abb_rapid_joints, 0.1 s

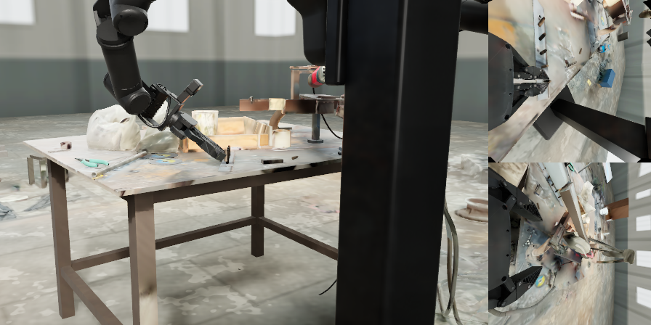R joints 61 -8 -46 -161 -29 42 30, 274 -320 243, 79 24 -56, 30 -95 1, 108. L joints 127 123 83 -72 24 -38 -60, 265 191 36, -38 -69 -62, -87 49 0, 9. Camera -980 663 277, 90 -39 -19, -40 -92 0
T_ROB_R: MoveAbsJ [61.0,-8.0,-45.9,-161.3,-29.2,41.7,29.8], vmax, fine, tool0;
T_ROB_R: g_MoveTo 108.0;
T_ROB_L: MoveAbsJ [127.4,123.0,83.0,-72.4,23.8,-38.4,-59.8], vmax, fine, tool0;
T_ROB_L: g_MoveTo 8.9;

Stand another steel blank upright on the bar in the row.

T_ROB_L: MoveAbsJ [128.2,124.1,83.0,-70.2,23.3,-39.4,-59.0], vmax, fine, tool0;
T_ROB_L: g_MoveTo 0.0;
